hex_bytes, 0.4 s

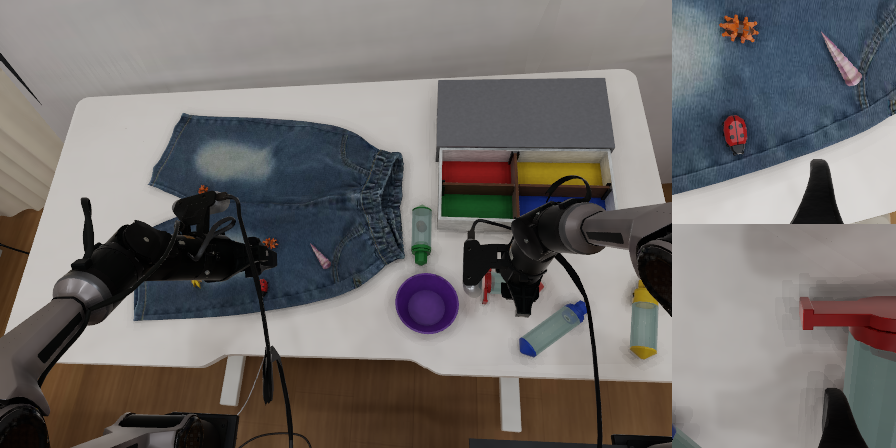R 179 832 260, 0 100 0, 12 0 99, 35. L -222 690 268, 37 89 27, 93 -37 -6, 53. Camera 856, -13 90 42, 99 14 0

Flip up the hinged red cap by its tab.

8F280162E87592B7E5FFF862A7B9075F56DF78B8AA
